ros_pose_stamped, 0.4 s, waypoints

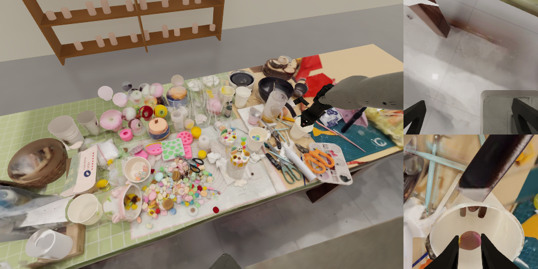R 321 -809 108, 9 0 -100, -8 -100 -1, 23. L 327 330 21, 43 0 -90, 0 -100 0, 89. Base. Head -40 54. Camera 182 5 861, 44 -40 -80, -65 -76 2
right_pose: {position: {x: 0.3211, y: -0.8090, z: 0.1080}, orientation: {x: -0.998, y: 0.042, z: -0.045, w: 0.001}}
right_gripper: {position: 0.0225}
left_pose: {position: {x: 0.3272, y: 0.3298, z: 0.0210}, orientation: {x: 0.976, y: -0.001, z: 0.218, w: 0.000}}
left_gripper: {position: 0.0889}
base: {forward: 0.0000, left: 0.0000, turn_left: 0.000}
head: {pan: -0.696, tilt: 0.936}

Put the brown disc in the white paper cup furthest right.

right_pose: {position: {x: 0.3234, y: -0.8150, z: 0.0894}, orientation: {x: -0.998, y: 0.044, z: -0.047, w: -0.005}}
right_gripper: {position: 0.0174}
left_pose: {position: {x: 0.3272, y: 0.3297, z: 0.0209}, orientation: {x: 0.976, y: -0.001, z: 0.218, w: 0.001}}
